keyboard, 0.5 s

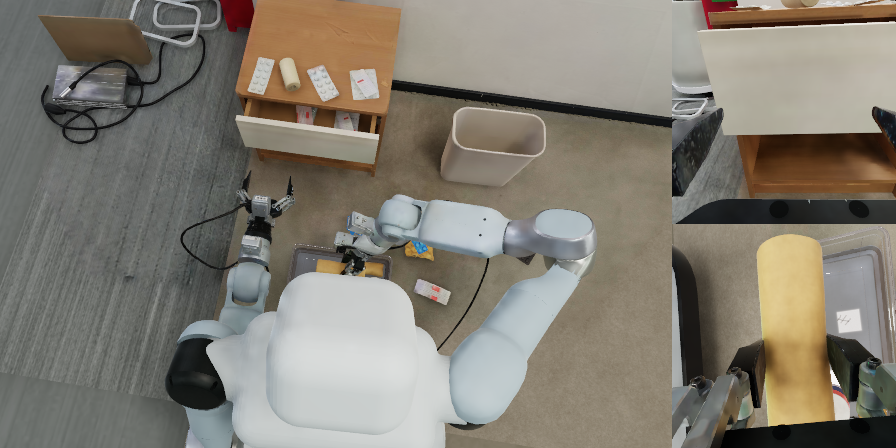R 28 1317 288, -43 87 -23, 13 31 94, 42. L -157 1164 510, 12 8 99, 99 3 -12, 101. Camera 1549, 1 95 31, 100 -1 0

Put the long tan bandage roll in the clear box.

R> f33 s1 x15
